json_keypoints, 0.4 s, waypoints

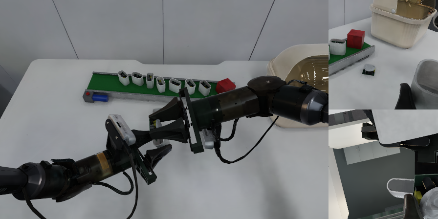R 214 48 298, -13 96 -26, -98 -8 20, 38. L 223 41 209, 50 -84 -21, -83 -53 18, 47. Camera -13 33 677, 58 0 -82, -1 -100 0
{"right": {"points": [229.8, -66.9, 329.7, 242.3, 50.1, 292.3, 186.0, 45.6, 303.9]}, "left": {"points": [163.6, 141.7, 234.1, 195.6, 22.8, 215.0, 251.1, 58.6, 203.2]}}

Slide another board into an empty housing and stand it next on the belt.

{"right": {"points": [232.2, -59.0, 318.9, 226.4, 56.7, 286.0, 205.9, 54.9, 290.2]}, "left": {"points": [160.3, 143.8, 234.7, 210.6, 36.6, 212.0, 228.8, 48.3, 208.1]}}
